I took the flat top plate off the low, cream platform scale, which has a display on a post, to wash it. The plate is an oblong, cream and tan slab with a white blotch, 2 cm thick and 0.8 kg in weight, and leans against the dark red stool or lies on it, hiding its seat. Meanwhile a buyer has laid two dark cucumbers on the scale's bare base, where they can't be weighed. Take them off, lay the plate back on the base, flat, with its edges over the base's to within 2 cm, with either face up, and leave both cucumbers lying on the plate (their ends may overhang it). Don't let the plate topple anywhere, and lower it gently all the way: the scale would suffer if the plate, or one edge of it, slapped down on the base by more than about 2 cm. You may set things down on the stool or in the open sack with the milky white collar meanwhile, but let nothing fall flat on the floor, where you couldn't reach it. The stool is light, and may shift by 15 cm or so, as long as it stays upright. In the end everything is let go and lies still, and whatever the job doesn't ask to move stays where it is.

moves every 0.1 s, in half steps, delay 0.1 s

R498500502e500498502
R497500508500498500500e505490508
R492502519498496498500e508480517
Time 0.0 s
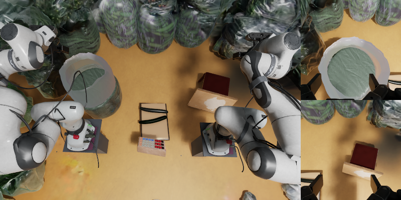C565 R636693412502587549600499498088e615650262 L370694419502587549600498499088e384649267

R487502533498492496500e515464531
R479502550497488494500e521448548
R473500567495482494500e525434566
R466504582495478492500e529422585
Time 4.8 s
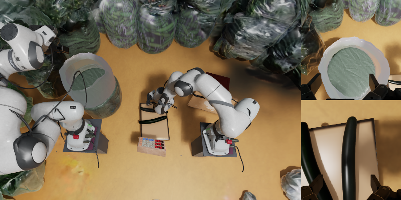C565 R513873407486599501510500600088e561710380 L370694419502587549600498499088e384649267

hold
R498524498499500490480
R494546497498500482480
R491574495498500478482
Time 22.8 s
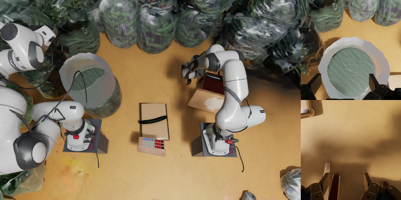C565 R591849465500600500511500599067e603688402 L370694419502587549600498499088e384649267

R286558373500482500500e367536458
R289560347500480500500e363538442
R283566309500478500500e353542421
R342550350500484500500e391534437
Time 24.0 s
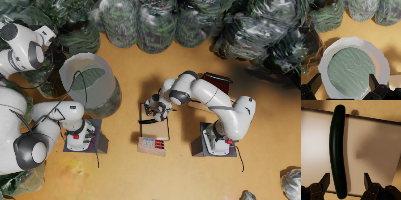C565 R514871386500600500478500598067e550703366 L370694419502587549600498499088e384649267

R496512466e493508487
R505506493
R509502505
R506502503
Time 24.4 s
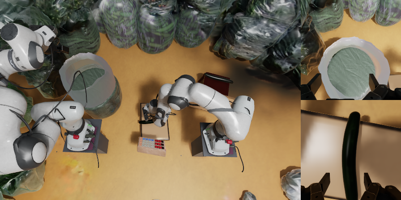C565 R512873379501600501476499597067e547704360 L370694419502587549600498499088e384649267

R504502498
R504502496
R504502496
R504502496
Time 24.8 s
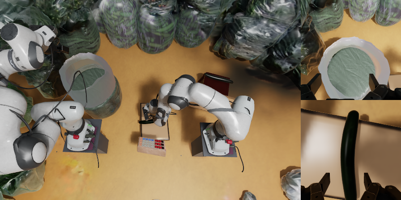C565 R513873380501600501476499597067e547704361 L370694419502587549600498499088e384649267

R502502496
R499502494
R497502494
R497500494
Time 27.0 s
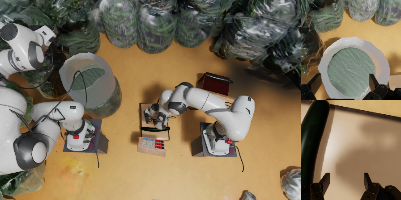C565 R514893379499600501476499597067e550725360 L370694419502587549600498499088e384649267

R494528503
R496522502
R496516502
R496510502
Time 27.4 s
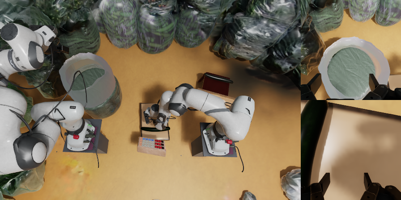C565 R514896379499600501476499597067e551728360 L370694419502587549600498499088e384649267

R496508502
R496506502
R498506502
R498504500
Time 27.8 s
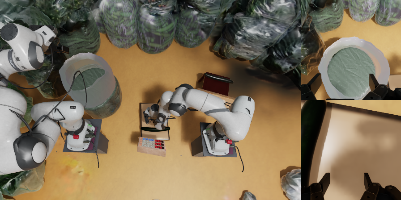C565 R513896379500600501476499597067e551729360 L370694419502587549600498499088e384649267

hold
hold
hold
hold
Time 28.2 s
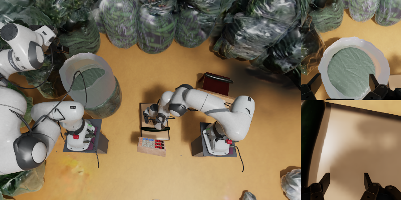C565 R513897379500600500476500597067e551729360 L370694419502587549600498499088e384649267

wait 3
R500478500
R500458500
R503422494498502500500
R507390485496504500500
R516394456488514499500
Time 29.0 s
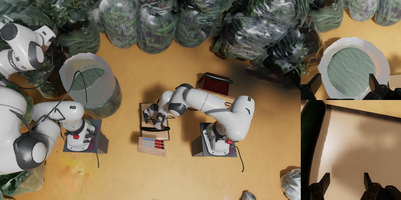C565 R512894379500600500476500597067e551726360 L370694419502587549600498499088e384649267

R525408429482522498500
R531434428482522498500
R538458418479524496500
R539474413477526496500
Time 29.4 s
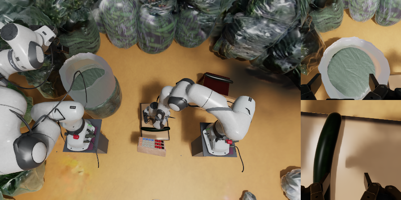C565 R513885371500600492484508598067e550716363 L370694419502587549600498499088e384649267

R535480426481524496500
R526504443486518497500
R518522462492512497500
R513536472496510498500
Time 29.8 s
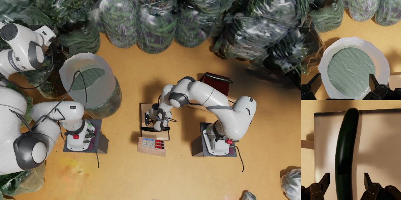C565 R516885360501598483494517598067e551716366 L370694419502587549600498499088e384649267

R510544477498508498500
R505540485498506500500
R501536492
R498532496
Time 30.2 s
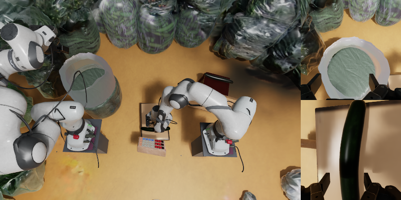C565 R518890357501598480496520598067e552720366 L370694419502587549600498499088e384649267

R498528498
R498526498
R498524498
R500524498
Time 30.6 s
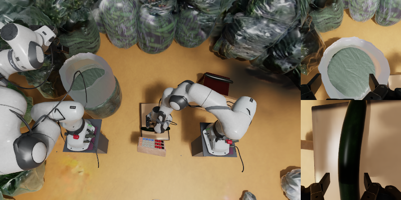C565 R518893356501598480497520598067e553724365 L370694419502587549600498499088e384649267

R500524498
R500518498
R500512500
R500508500
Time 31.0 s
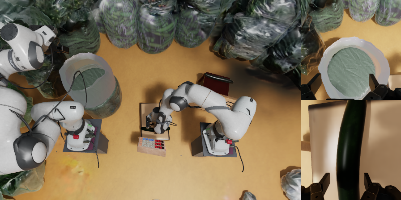C565 R518896356500598480498520598067e553726365 L370694419502587549600498499088e384649267

R500504500
hold
hold
hold
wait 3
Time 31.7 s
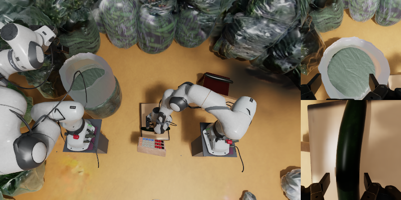C565 R518896355500598480498520598067e553727365 L370694419502587549600498499088e384649267

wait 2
R502500504
R502500504
R502500504
R502500504
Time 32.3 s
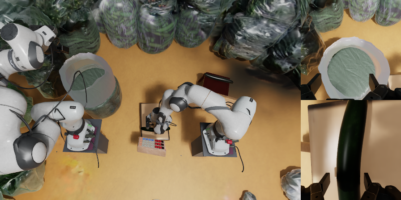C565 R518897355500598480498520598067e553727364 L370694419502587549600498499088e384649267

hold
hold
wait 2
R498500500500500500460
R498500500500500500460
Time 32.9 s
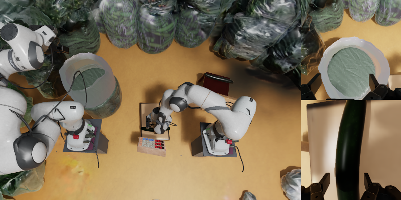C565 R518897356500598481498519598066e553727364 L370694419502587549600498499088e384649267

R498500500500500500460
R498500500500500500460
R500500500500500500460
R500500500500500500461
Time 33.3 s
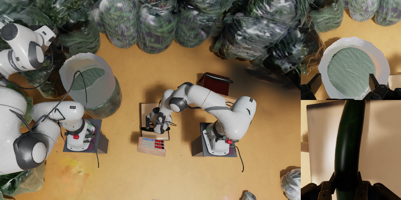C565 R518897356500598481498519598039e553727364 L370694419502587549600498499088e384649267

R500500500500500500461
R500500500500500500461
R502476500
R502454500
R504410504
R507370509
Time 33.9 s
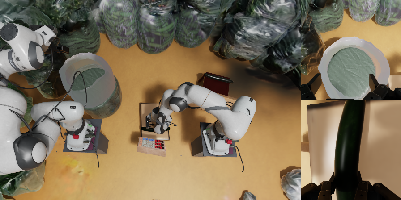C565 R518896356501598481498519598039e553725365 L370694419502587549600498499088e384649267

R513338531
R517362528
R528356541
R539356550
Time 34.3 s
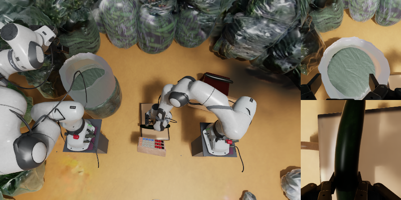C565 R516881359501598481498519598039e552712367 L370694419502587549600498499088e384649267

R547348562
R549338569
R541370548
R543368546498494500490
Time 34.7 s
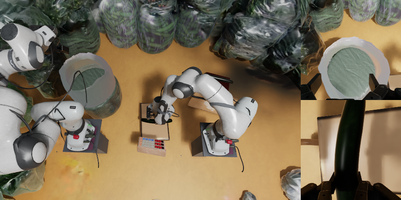C565 R520866369500598482501518598039e555696373 L370694419502587549600498499088e384649267

R541364544496492500490
R542352552496492500490
R542342560496492500490
R543334566498492502490
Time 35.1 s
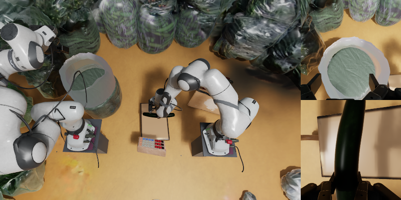C565 R524851378501598482501518598039e561682376 L370694419502587549600498499088e384649267

R534370541498492502490
R531386529498492502490
R528400519496492502490
R521426508496492502490
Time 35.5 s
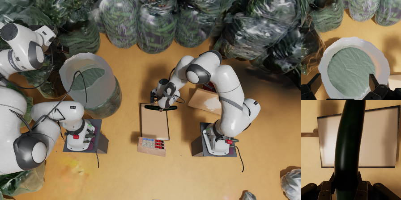C565 R527835388501598482502518598039e570668377 L370694419502587549600498499088e384649267

R516446502498492502490
R514462499498492502490
R511472493498492502490
R509476493498492504490
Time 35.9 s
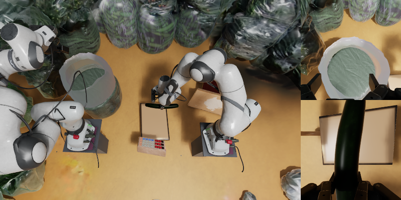C565 R529830389501598481502519598039e573663377 L370694419502587549600498499088e384649267

R506476495500492504490
R506476499500492504490
R504480502
R502486502
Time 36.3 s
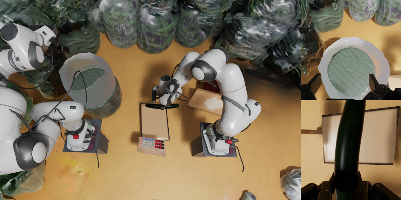C565 R530828388501598481499519598039e574661377 L370694419502587549600498499088e384649267

R500494500
hold
R496506498
R496506500
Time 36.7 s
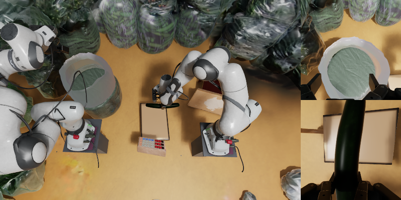C565 R530826388500598481497519598039e576659377 L370694419502587549600498499088e384649267

R496506502
R496506502
R496506502
R496506502
R496506502
R496506502
R503510512500502500490e496508504
R520516542500506498490e504514516
R549526587500510496490e515524531
R589536640499516494490e529534549
R635544681495520494490e547546565
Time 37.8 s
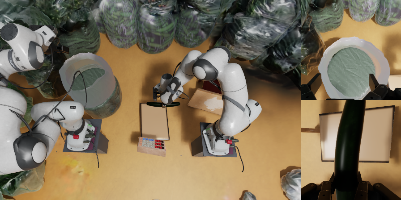C565 R533827394501598482500518598039e577661378 L370694419502587549600498499088e384649267

R678552709493524495490e564556578
R638542653494518497490e551548561
R663544652494518499490e559554564
R693544651492518499490e567560563
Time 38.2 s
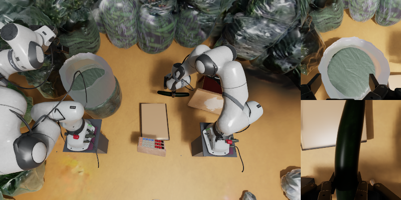C565 R558832422502598481511518598039e586666388 L370694419502587549600498499088e384649267

R746544663492520499490e581570566
R690534623494516501490e566556552
R717532618494516505490e580562552
R736530602497516506490e587566547
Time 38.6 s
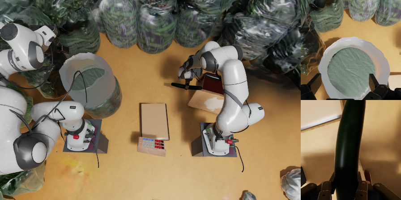C565 R592837444502598480520520596039e597673396 L370694419502587549600498499088e384649267

R771524597497514506490e595572544
R702520570499510506490e574558533
R707516557499508508490e579560528
R698514544501506510490e577560522
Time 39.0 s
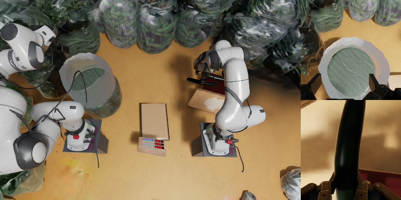C565 R630838457500598479527520594039e610680401 L370694419502587549600498499088e384649267

R703508535503504508490e576560518
R694506528505504508490e576556512
R659504518505502508490e565548509
R604506511503500508490e545540505
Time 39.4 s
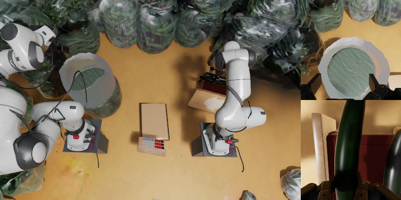C565 R661838460497598481529519594039e621686403 L370694419502587549600498499088e384649267

R547508511501500506490e521530504
R507510511
R489510511
R487508507
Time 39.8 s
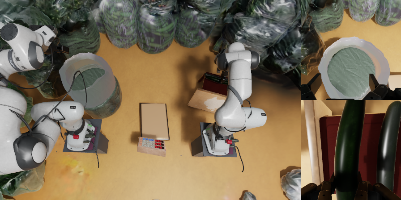C565 R672838461496598481529519594039e627689404 L370694419502587549600498499088e384649267

R490506505
R498504502
hold
R506500499
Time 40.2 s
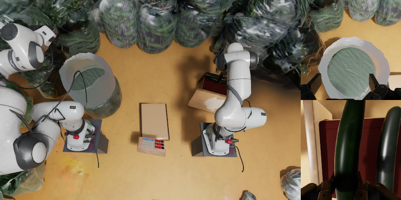C565 R670839462494598481529519594039e626690404 L370694419502587549600498499088e384649267

R504500500
hold
hold
hold
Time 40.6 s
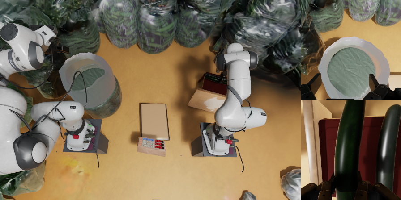C565 R671839462494598481529520594039e626691404 L370694419502587549600498499088e384649267

R498516498
R498532498
R500550498
R500560500
R500560504
R501554508
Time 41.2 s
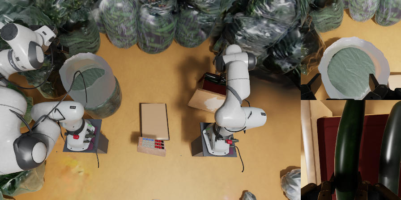C565 R670844461495598480528521594039e626695405 L370694419502587549600498499088e384649267

R501538512
R501530514506502501490
R503526514506502501490
R503524514506504501490
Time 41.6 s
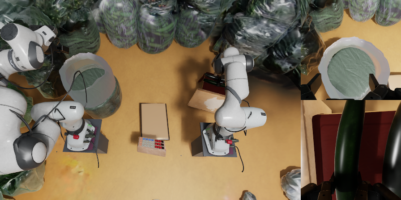C565 R670850460495598479527522594039e626701405 L370694419502587549600498499088e384649267

R503526512506504501490
R501528512506504501490
R501528512506504501490
R501524512506504501490
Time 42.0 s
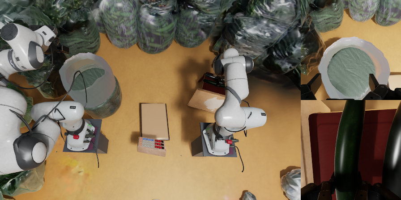C565 R670853460495598479527522594039e627703405 L370694419502587549600498499088e384649267

R501516512506504501490
R501512512506504501490
R501508512506504501490
R499506512506504501490
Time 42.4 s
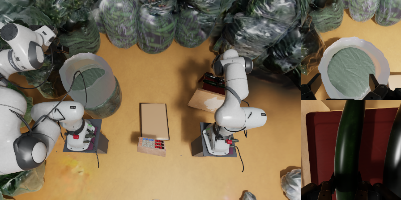C565 R671854460495598479527522594039e627705405 L370694419502587549600498499088e384649267

R499506510506504501490
R501504508506504499490
R502502504
hold
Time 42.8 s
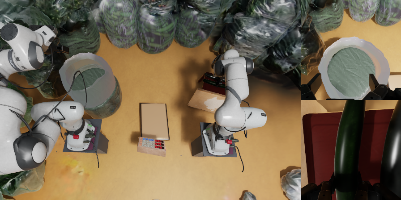C565 R670855462494598481528520594039e629705405 L370694419502587549600498499088e384649267

hold
R498498496
R498498496
R499498494
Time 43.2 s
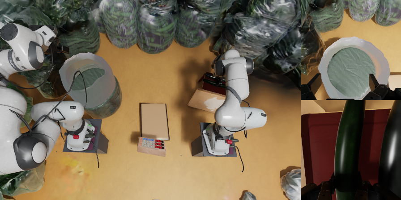C565 R670855463494598483529518594039e629705405 L370694419502587549600498499088e384649267

R501496494
R501496494
R502496496
R500496496
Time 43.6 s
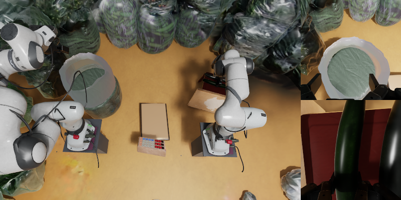C565 R671856462494598482529519594039e629705405 L370694419502587549600498499088e384649267

R500496498
R500496498
R500496498
R500496500
R500494500
R500496500
R502496500
